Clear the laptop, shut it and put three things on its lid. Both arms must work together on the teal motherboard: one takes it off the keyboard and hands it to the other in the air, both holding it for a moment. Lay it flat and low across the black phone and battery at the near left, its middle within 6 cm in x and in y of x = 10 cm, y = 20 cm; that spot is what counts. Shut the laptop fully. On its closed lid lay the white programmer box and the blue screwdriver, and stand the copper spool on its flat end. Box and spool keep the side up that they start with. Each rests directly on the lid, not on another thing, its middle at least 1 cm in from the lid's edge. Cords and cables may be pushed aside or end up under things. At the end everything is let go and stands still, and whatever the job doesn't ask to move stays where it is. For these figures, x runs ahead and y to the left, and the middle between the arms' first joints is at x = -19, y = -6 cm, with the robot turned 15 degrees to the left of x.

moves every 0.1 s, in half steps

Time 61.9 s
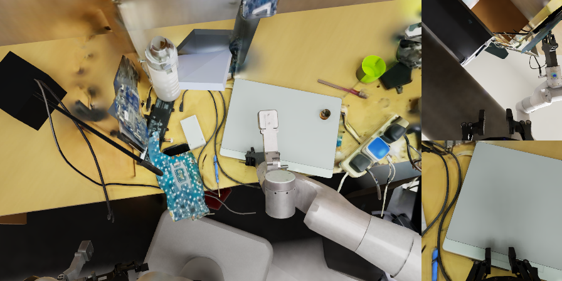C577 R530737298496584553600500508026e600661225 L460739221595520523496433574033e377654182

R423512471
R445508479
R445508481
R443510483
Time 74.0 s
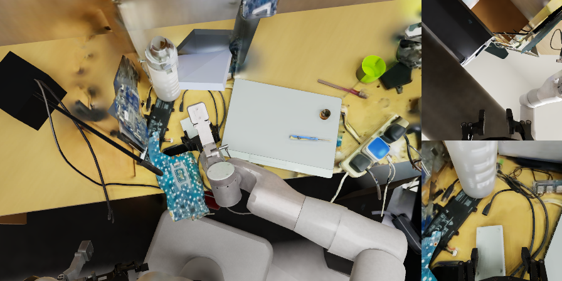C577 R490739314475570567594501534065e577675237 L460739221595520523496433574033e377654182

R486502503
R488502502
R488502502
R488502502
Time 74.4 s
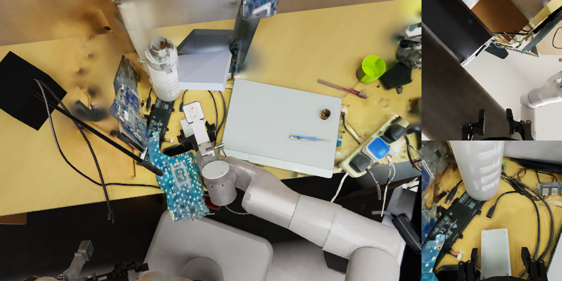C577 R488739314475570567594501534065e575675238 L460739221595520523496433574033e377654182

R488502502
R492500502
hold
Re499508494
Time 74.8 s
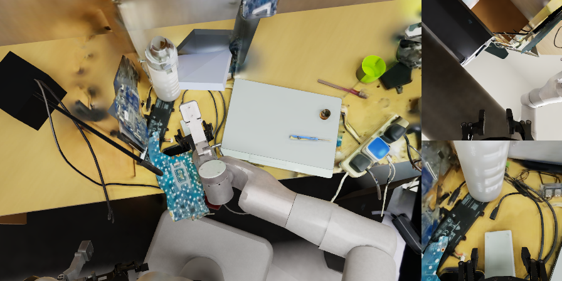C577 R486739315475570567594501534065e574675239 L460739221595520523496433574033e377654182

Re499508494
R502504498
hold
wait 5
R500516500500498500500
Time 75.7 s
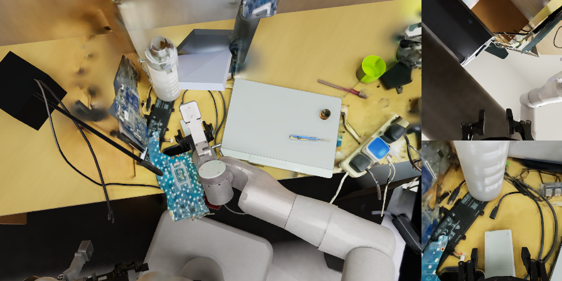C577 R487739315475570566594500535065e573677238 L460739221595520523496433574033e377654182

R500532500500496500500
R502538498
R499534496
R495524497
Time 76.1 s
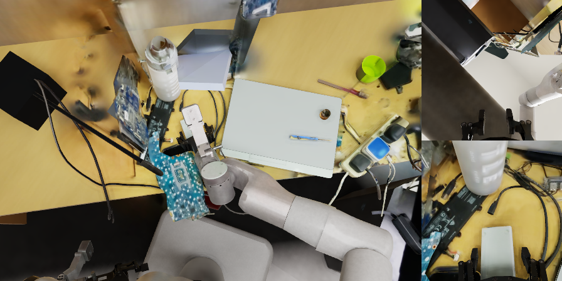C577 R487746315475571566593500536065e573678237 L460739221595520523496433574033e377654182

R495518497
R496508499
R496504499
R496500499500500500460
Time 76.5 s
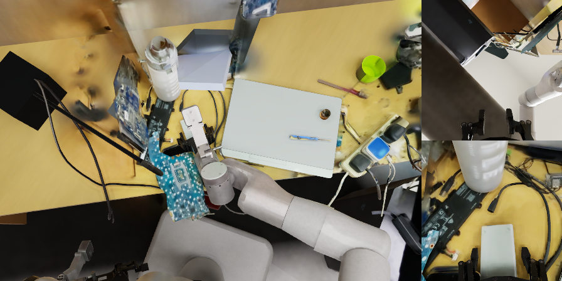C577 R487747315475571566593500536059e572679237 L460739221595520523496433574033e377654182

R495500497500500500460
R495500497500500500460
R495500497500498500460
R496500499500498500460
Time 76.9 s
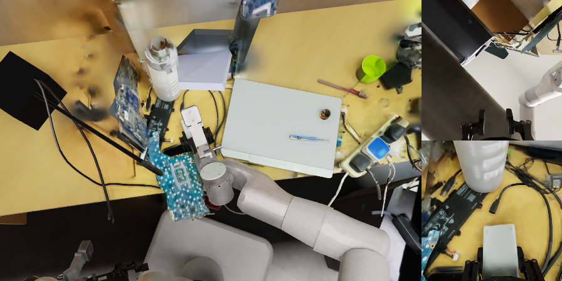C577 R487747315475571566593500536048e572679237 L460739221595520523496433574033e377654182

R498500498500500500460e499508494
R500490502e501506496
R503480504
R504458507
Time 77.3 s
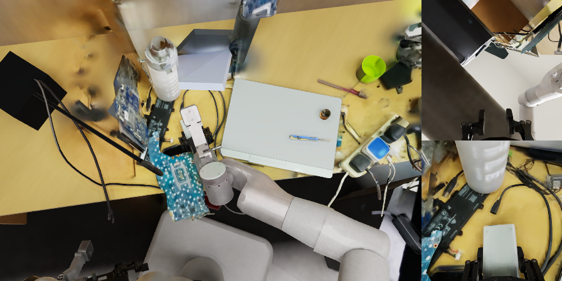C577 R487745314475571566593500536048e572679237 L460739221595520523496433574033e377654182

R504442509
R502458508
R501482506
R503496504
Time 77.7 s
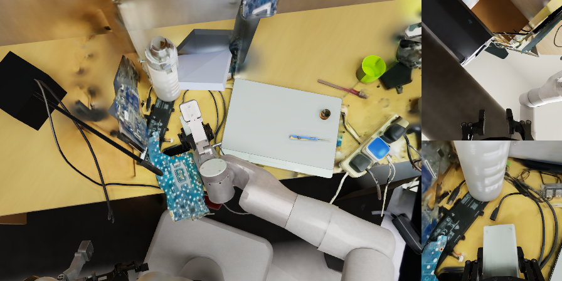C577 R487739315475571566593500536048e574677237 L460739221595520523496433574033e377654182

R503498504
R503496504
R502498502
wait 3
R523500493
R544500487
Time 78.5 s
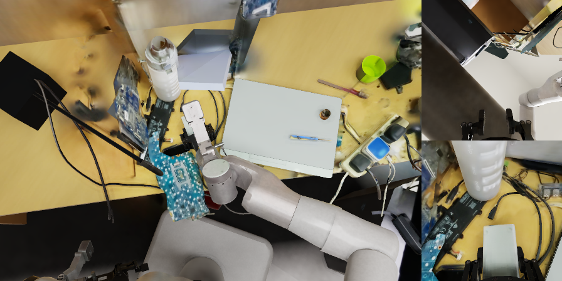C577 R489739314475571566593500536048e576677236 L460739221595520523496433574033e377654182

R566502485
R572500483
R570502484
R570502494e549494461
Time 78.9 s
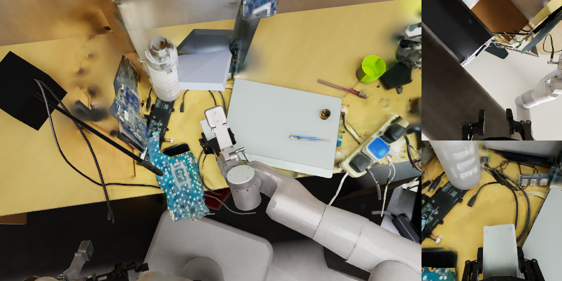C577 R503739311474570566593500536048e587674230 L460739221595520523496433574033e377654182

R574502501e547494460
R574504503
R572502514
R571500526
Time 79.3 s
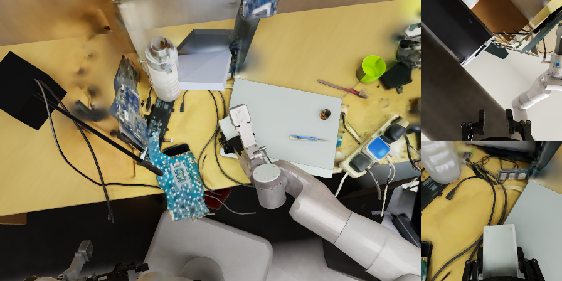C577 R516739313474571566593501536048e595672224 L460739221595520523496433574033e377654182

R572498534
R572500534
R569500537
R564500534e512496487
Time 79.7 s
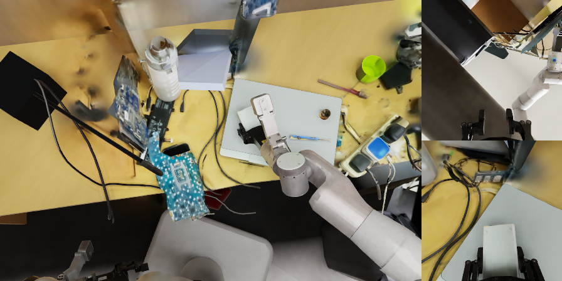C577 R529739319474571566593500536048e599668222 L460739221595520523496433574033e377654182

R544498524e506502491
R532506516
R527510515
R532508516
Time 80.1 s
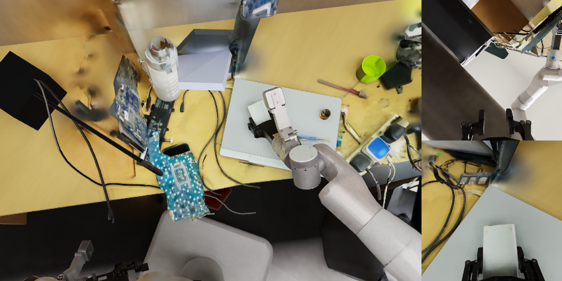C577 R535740323474571566593500536048e600668221 L460739221595520523496433574033e377654182

R527506513
R516504507
R507508505
R502514502
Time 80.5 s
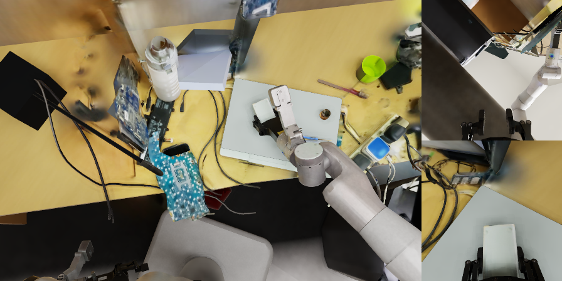C577 R538741325475571566593500536048e600667221 L460739221595520523496433574033e377654182

R500516500
R500516498
R500514500
R500516500
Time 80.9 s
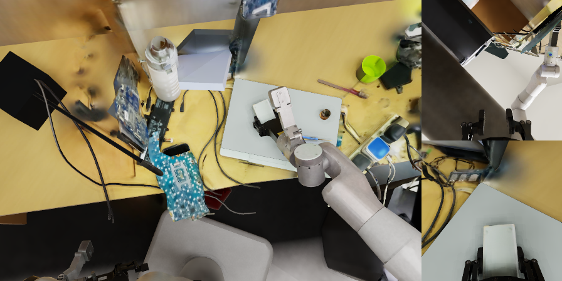C577 R538743325475571566593500535048e599668221 L460739221595520523496433574033e377654182

R498514498
R498508498
R498504498
hold
hold
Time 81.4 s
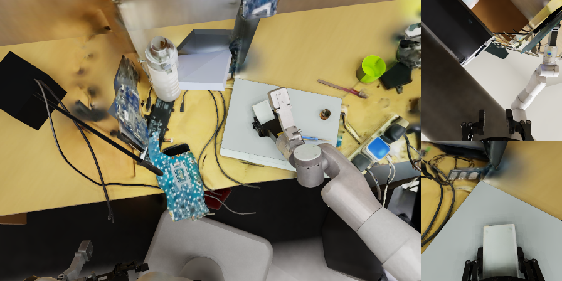C577 R538744325475571566593500536048e599669222 L460739221595520523496433574033e377654182

R500502500500500500518
R500502500500500500518
R500502500500500500515
hold
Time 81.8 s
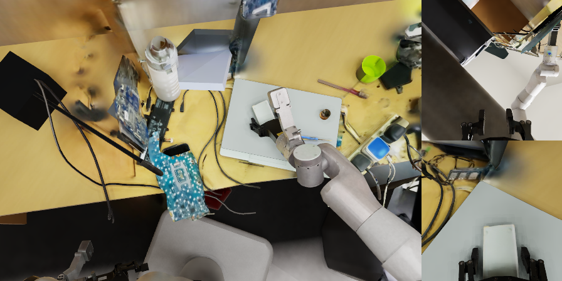C577 R538744325475571566593500535064e599669222 L460739221595520523496433574033e377654182

hold
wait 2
R500478500
R500456500
R511426492
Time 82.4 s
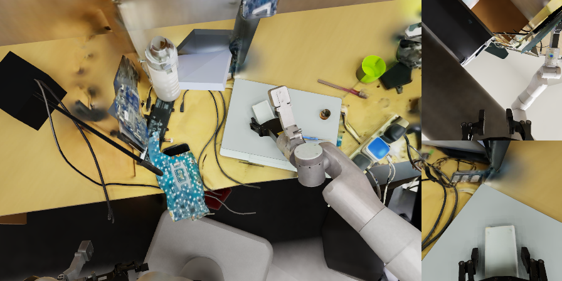C577 R538739324475571566593500536064e601667221 L460739221595520523496433574033e377654182

R522412479
R530406476
R529406474
R520442486e519490472
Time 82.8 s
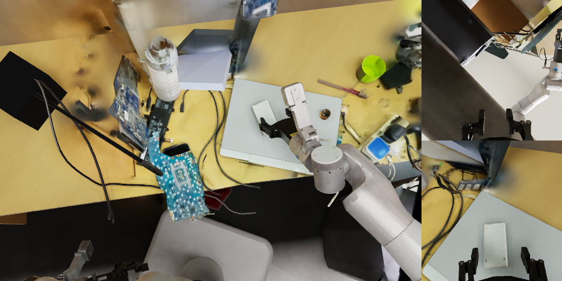C577 R542723319475571566593500536064e607660215 L460739221595520523496433574033e377654182

R510476498e505506485
hold
hold
hold
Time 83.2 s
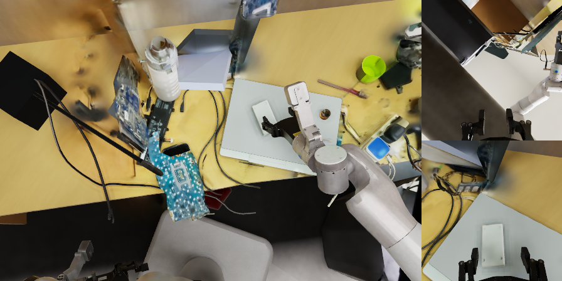C577 R543721319475571566594500535064e608661213 L460739221595520523496433574033e377654182

hold
hold
hold
hold
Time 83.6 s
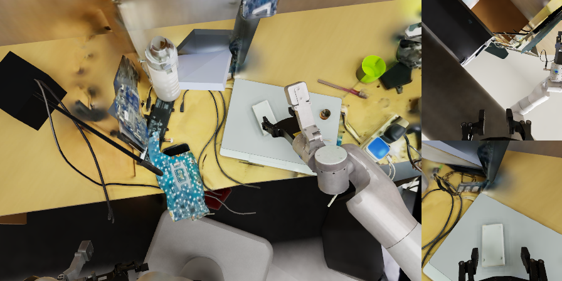C577 R543721318475571566593500535064e608661213 L460739221595520523496433574033e377654182

hold
hold
hold
hold
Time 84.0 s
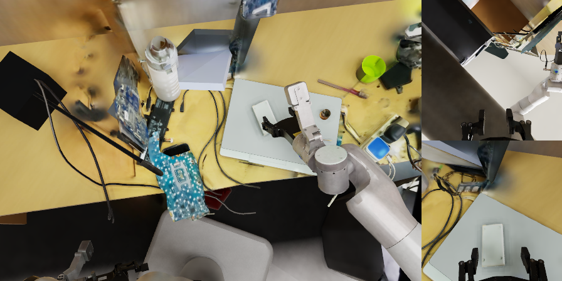C577 R543721318475571566593500536064e608661213 L460739221595520523496433574033e377654182

hold
hold
hold
hold
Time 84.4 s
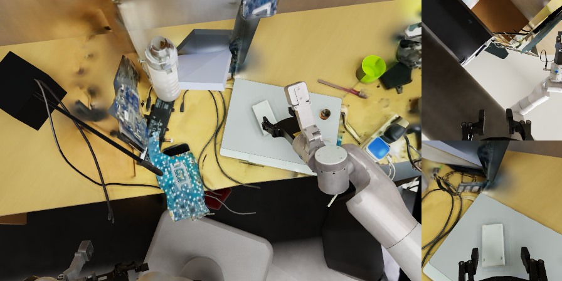C577 R543721318475571566593500536064e608661213 L460739221595520523496433574033e377654182

done
